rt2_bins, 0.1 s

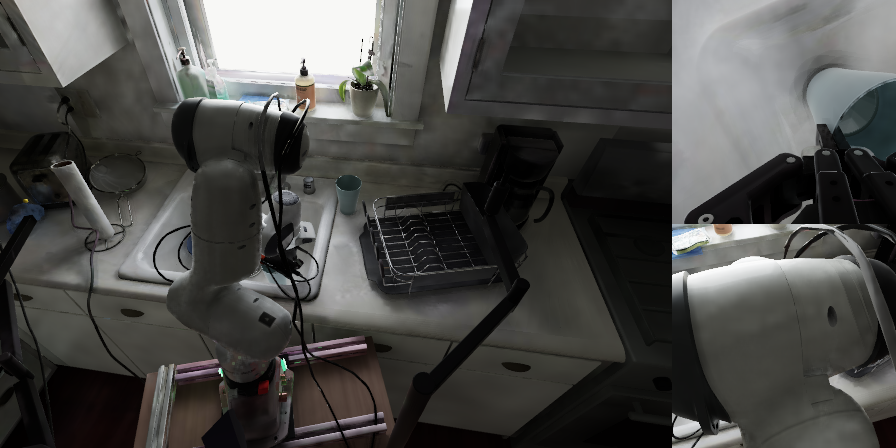R 363 -95 125, 7 10 -99, 63 77 13, 4. Camera -383 -137 1094, 69 -12 -72, -17 -98 0

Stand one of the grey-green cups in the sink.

0 128 128 128 128 128 128 254
